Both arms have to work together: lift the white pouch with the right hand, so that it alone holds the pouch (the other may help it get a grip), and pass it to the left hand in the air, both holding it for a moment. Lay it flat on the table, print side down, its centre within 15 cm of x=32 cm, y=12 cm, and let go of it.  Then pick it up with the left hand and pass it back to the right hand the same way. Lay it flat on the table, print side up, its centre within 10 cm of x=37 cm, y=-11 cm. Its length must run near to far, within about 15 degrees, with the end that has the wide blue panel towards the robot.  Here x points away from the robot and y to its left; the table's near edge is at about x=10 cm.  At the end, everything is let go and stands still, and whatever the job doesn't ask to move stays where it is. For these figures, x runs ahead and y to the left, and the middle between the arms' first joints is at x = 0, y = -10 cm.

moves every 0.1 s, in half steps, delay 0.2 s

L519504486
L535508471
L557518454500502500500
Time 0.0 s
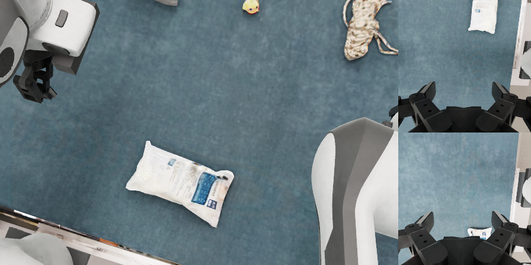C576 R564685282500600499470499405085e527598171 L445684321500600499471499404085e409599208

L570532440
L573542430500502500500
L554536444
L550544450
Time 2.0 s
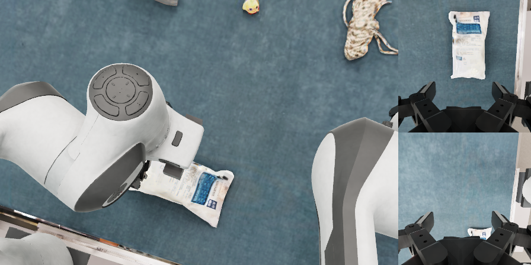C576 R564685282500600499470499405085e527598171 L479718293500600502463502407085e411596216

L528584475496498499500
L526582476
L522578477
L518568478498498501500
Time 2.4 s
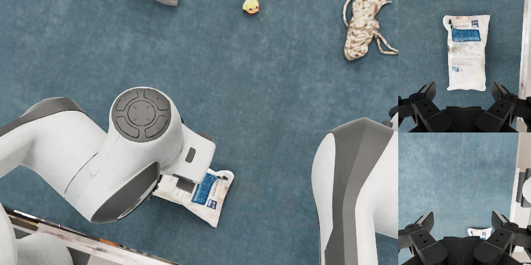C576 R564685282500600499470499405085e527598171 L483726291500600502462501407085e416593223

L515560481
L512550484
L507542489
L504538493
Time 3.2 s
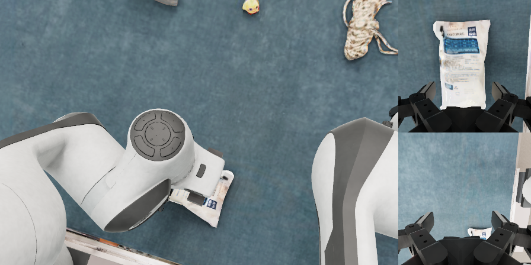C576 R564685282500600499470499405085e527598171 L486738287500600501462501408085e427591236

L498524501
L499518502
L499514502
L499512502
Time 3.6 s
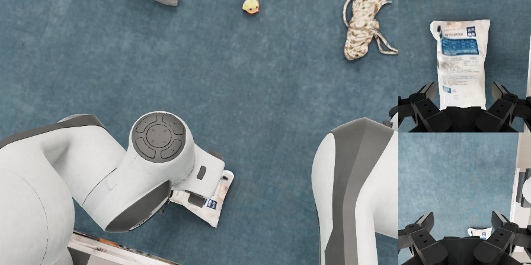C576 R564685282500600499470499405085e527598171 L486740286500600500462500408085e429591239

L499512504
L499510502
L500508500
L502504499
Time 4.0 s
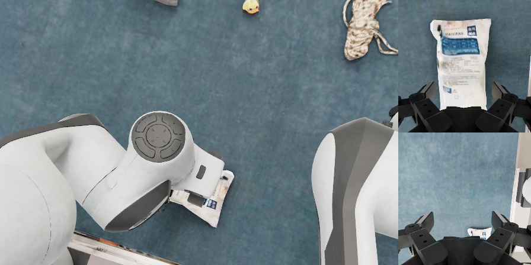C576 R564685282500600499470499405085e527598171 L486741287500600500462500408085e429591240

hold
hold
hold
hold
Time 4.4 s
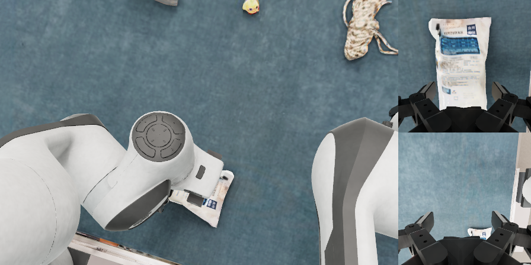C576 R564685282500600499470499405085e527598171 L486742287500600500461500408085e430591241

hold
hold
hold
R497508503501496502485 L500514500
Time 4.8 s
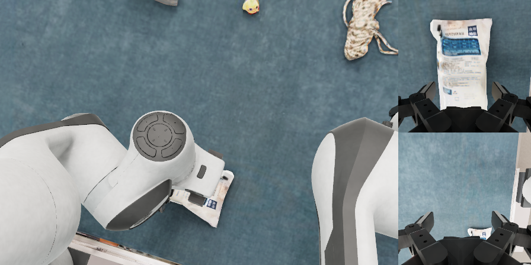C576 R564685282500600499470499405085e527598171 L486742287500600500462500408085e430591242

R493514504500490506485 L500528500
R486530510501482510489 L500554500
R479542515503474516500 L499578498
R476552518503470518500 L500588500498502501500
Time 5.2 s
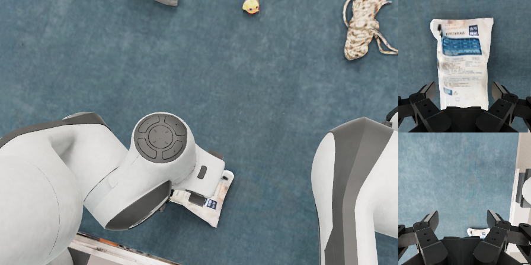C576 R564686282499600498473498404070e528598172 L487744288500600501461501408085e432592246

R474558518504468520500 L502590501496506499500
R472558517504466522500 L511568522493520498500e541540632
R470556517506466521500 L515550544491534498500e530536608
R470554517508466521500 L519534557492544500500
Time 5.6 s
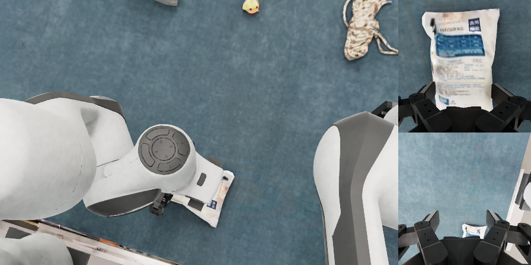C576 R560693285491600498487497401070e532596176 L486753288500600503456503410085e437594259

R470552517508468521500 L519526565494552500500
R469550515508468521500 L514524567494556502500
R469548515508468521500 L511522566495558504500
R469548515510468520500 L510520562495560506500
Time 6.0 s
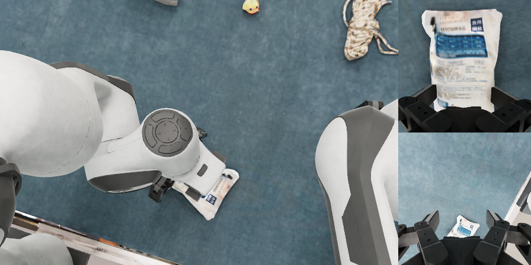C576 R556699287482598498503499400070e537594181 L490755296502600503438504422085e439597269

R470548517510468520500 L510518562495562506500
R469548515512468519500 L507518558495562506500
R469546515512468519500 L506518557495562506500
R469546515514468519500 L505518553495562506500
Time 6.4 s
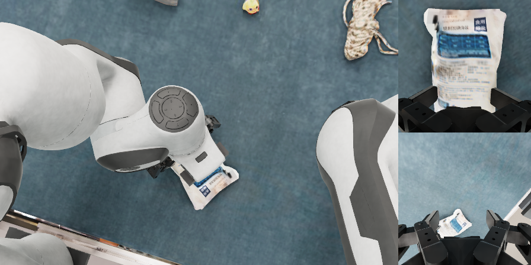C576 R553704289474597498517503401070e540593186 L492755304502600503420503440085e438599274

R469544515514468519500 L507518550495562506500
R469544514514468519500 L506518546495562506500
R470544513514470519500 L505518544493562506500
R471542515516470518500 L505518538493562506500
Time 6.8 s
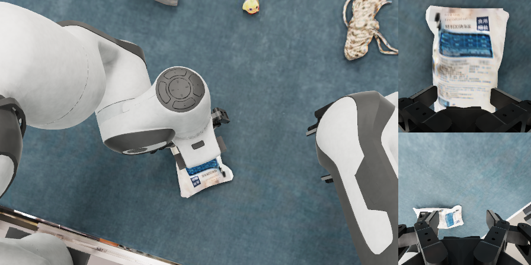C576 R548711292465594499533511406070e543592193 L494755312502600503405503468085e437601279

R471542515516470518500 L504518534495562506500
R472540517516470518500 L502506529495558504500
R472538517517472516500 L500494521495554504500
R472536519517472516500 L494464514495534504500
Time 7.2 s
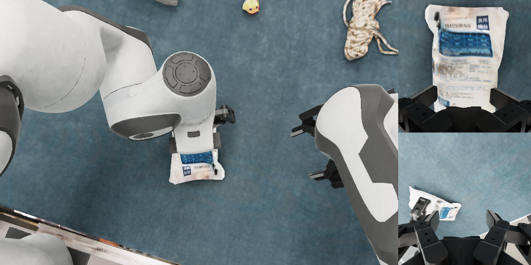C576 R543716293456590499545521413070e545591199 L496755317502600503400502496085e435602282

R475534520517474516500 L490438507495516504500
R482528518514480512500 L487436504495506504500
R482528518514480512500 L473442500497490503500
R480530518516478512500 L458454492495474504500
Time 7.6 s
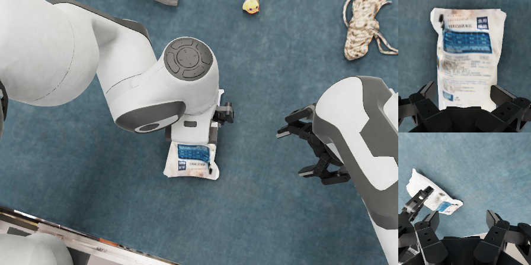C576 R539720294450586500553530421070e546591205 L498751318504600500400504507085e432602282

R474532518519474515500 L445470483492462502500
R472534517519472515500 L437480477492456502500
R472534517520472517500 L434488474492454502500
R469534515520472517500 L434490474492452500500
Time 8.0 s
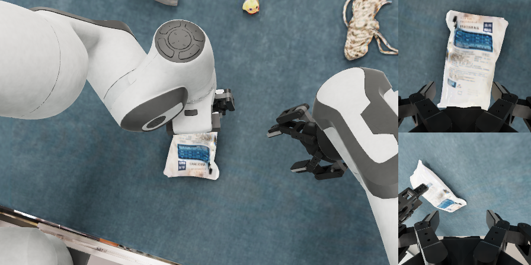C576 R535724297443582501559541431070e545592213 L497744319508600496401507487085e430598274

R469532514518474520500 L436494473494452500500
R467530514518474520500 L437496477496452499500
R467530514521474521500 L437500477496452499500
R467530516523474520500 L439502478498452499500
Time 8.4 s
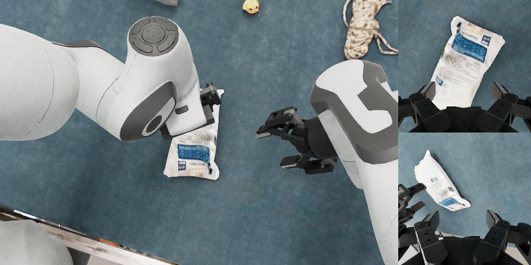C576 R531728298438579501563551442070e544593220 L492743316511599492407508463085e430595268

R467530514523474520500 L440504480498452499500
R467530514523474520500 L442506480497452497500
R465530515523474520500 L444510479497450497500
R465530515523476520500 L446512481497450497500
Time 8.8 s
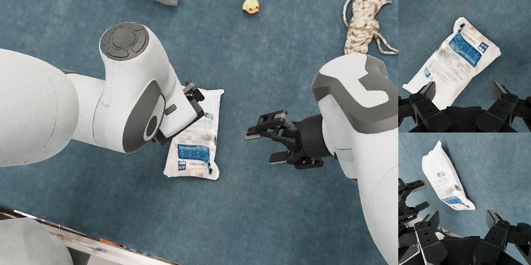C576 R526732300431573502565562456070e542595228 L486743313517598490421508439085e432594261

R463530515525476520500 L450516479497452497500
R462530513525478520500 L454518478495452497500
R464530513527478519500 L459524481495452497500
R466528512525480520500 L465526481495454497500
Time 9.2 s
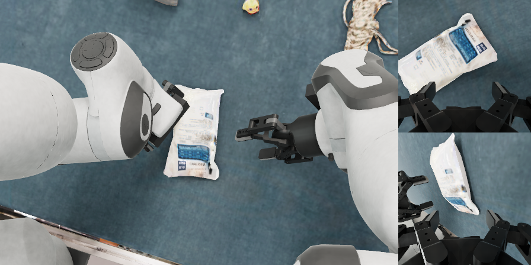C576 R522736301425566501563572471070e540598236 L481745311523597491442506419085e433593259

R476522511519486515500 L475522485497464497500
R480518510517488514500 L481524485497470497500
R484514509517490514500 L486524488497474497500
R482512510515490514500 L488524487497476497500
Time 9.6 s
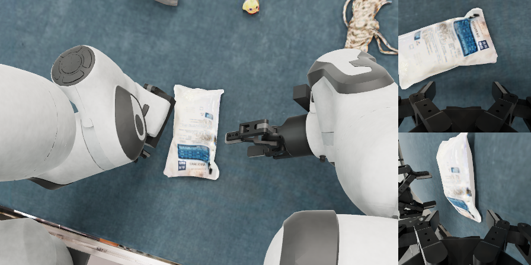C576 R517740302421561500560578486070e539601244 L476748310527596495465505407085e433594261

R484512509515492514500 L490526486495478497500
R484512509515492514500 L492526488495478497500
R483512507515492514500 L495526491497478497500
R485510506512494511500 L498520492497484497500
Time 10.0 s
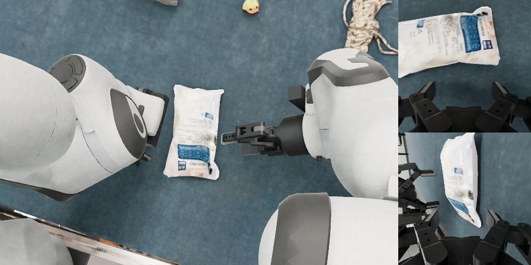C576 R515742303418557501557582494070e538604247 L475750309529596497479503402085e431595266

R489506505509496508500 L500516494499494498500e497510530
R493502504506498507500 L501510496
R495498504504500507500 L499506498
R497496505504500507500 L498504499
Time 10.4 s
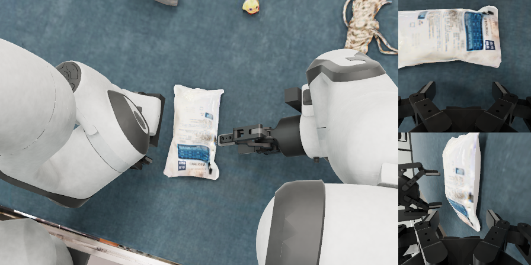C576 R513744303417556500556583498070e538605250 L475752308530595497486501401085e430596270

R497496503502500508500 L498504499
L497504497
L499504498
hold
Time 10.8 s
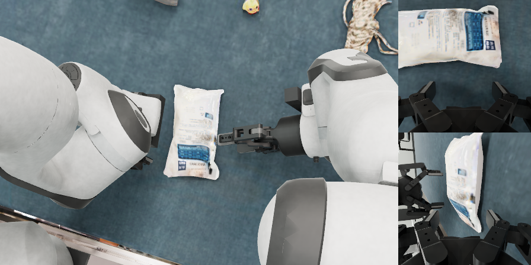C576 R513743304416554501554584499070e539605250 L474753308530595498486502401085e430596271

hold
hold
hold
hold
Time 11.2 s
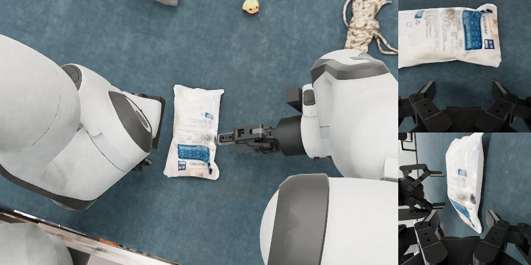C576 R513743304415553501553585499070e539606251 L475753308530595498485503401085e431597271

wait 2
R497504503499502498500 L501502504499498498500
R491506505499504498500 L502506508
R489508505 L503508510
R487512506499506498500 L506512513498498499500
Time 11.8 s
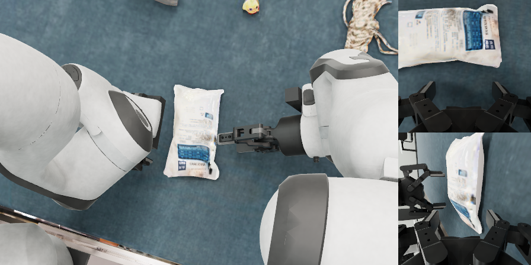C576 R512743304415552502552585499070e539606251 L475753308530595498485503401085e430597272

R487516506499506498500 L506514513498496499500
R490518503501506496500 L506512513
R490520503500506494500 L508514512
R490520503500506494500 L510514512498500499500
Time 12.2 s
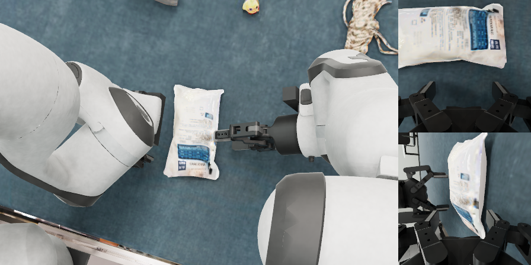C576 R510744306414551504551586497070e539607252 L475754310531595498487502401085e429598276

R492520502500506494500 L509512510
R492520502500506494500 L510514512498500499500
R490522503500506492500 L508514514
R492522500500504492500 L508512512498500499500
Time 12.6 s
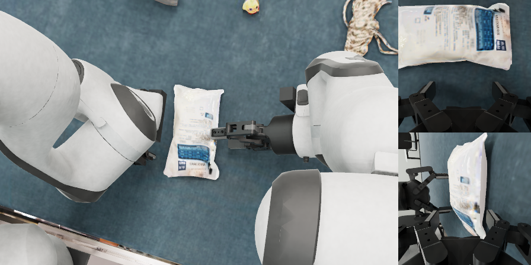C576 R509745307414550507550587496070e538607253 L476756312531595498489501401085e428600280

R493526498500502492500 L510512512
R497528497500502492500 L510512512
R501528496500502492500 L509508510498500499500
R501530496500500492500 L509506508
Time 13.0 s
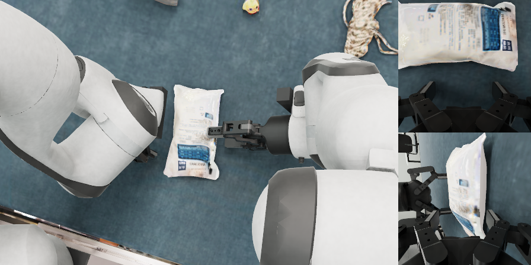C576 R507746308414550509550587495070e538608254 L476758313532595497489501401085e428602283

R503530497502500491500 L506502505
R502528499502500491500 L505500503
R502530501500500492500 L506500500
R502532501500500492500 L506498500
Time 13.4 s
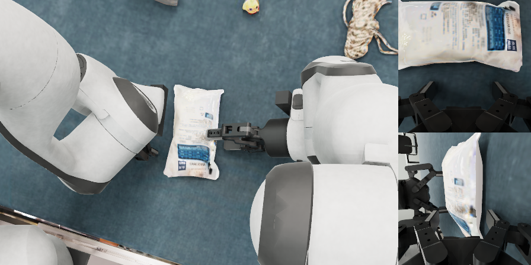C576 R507749307414550509550587494070e537609255 L476759314532595497490500401085e427603285

R502530501500498492500 L506498500
R504534501500498492500 L504498501
R500500500500500500500 L500500500
L500500500
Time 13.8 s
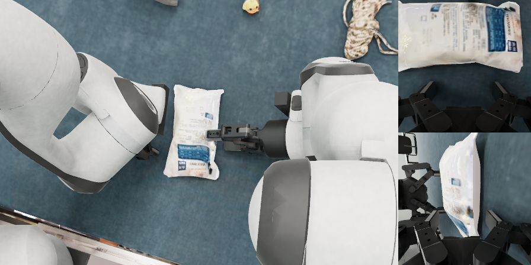C576 R507749307414550509550587494070e537610256 L477759314532595497489500401085e427603285

hold
hold
hold
hold
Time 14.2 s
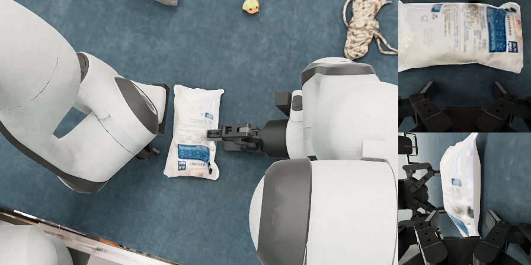C576 R507749307414549510549587494070e537610256 L477759314532595496489500401085e427603285

hold
R492502500 L508502498
R485502500501498496500 L516506497
R480502502500498494500 L516512497
R477502501500500492500 L510518499
R480502502499500490500 L506516500
R480500502498500488500 L504514501
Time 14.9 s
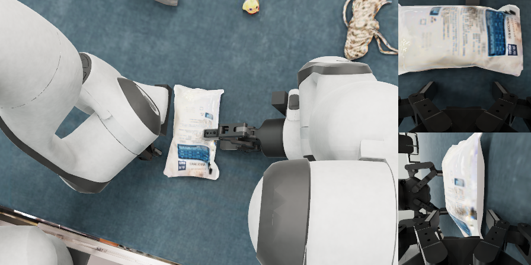C576 R504749307413549509549587495070e537610256 L478759314532595496489500401085e427604286

R475496501499500490500 L504512499
R471490502500502492500 L504512499
R469486501498502492500 L503510497
R464482498496502495500 L503510497
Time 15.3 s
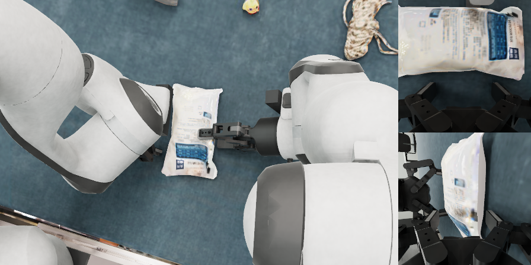C576 R503750308415551509551586496070e536610256 L479760314532595497490500401085e427604287

R459476496 L503510497
R453472495 L503510497
R446466495 L503510497
R439462493 L503510497
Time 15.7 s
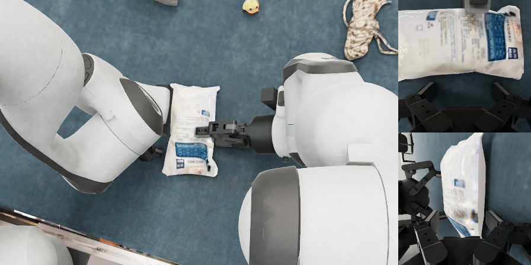C576 R501750309416553509553585497070e535609255 L479760314532595497490500401085e427604288

R433460493 L503510497
R431464491 L503510497
R443470490 L503510497
R455476490495502497500 L503510497
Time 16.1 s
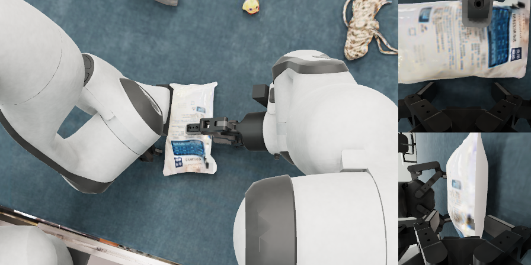C576 R495747310415552509552585497070e533608253 L479760314532595497490500401085e427604288

R468482491494504495500 L503510497
R475484493494504495500 L503510497
R477484492497504497500 L503510497
R475484493497504497500 L503510497
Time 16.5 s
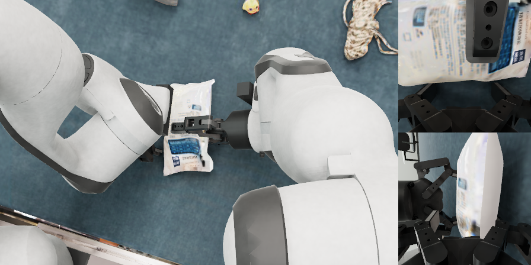C576 R489746310415552508552585497070e532607252 L479760314532595497490500401085e427604288

R475484493497504497500 L503510497
R477484492497502497460 L503510497
R479484492495502497460 L503510497
R481484491495502497460 L503510497
